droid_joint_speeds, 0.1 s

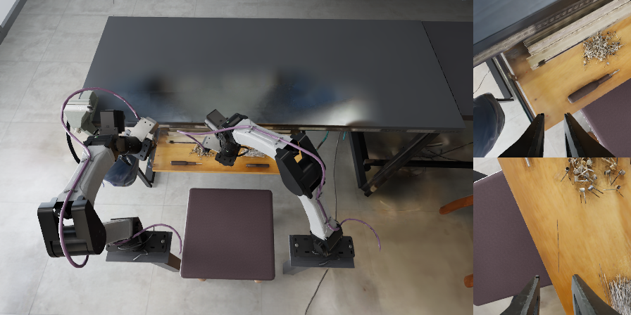R joints 47 124 98 -57 -4 -25, 295 23 64, 3 14 -99, 95 -32 -1, 25. L joints 5 72 50 -38 20 30, 305 281 151, 49 -30 -82, -51 -86 1, 16. Camera -160 -33 977, 46 2 -89, 3 -100 -1

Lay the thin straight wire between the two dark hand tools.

[0.00, 0.02, 0.01, 0.01, 0.00, 0.00, 0.71, 0.00, 0.00, 0.00, 0.00, 0.00, 0.00, 0.82]
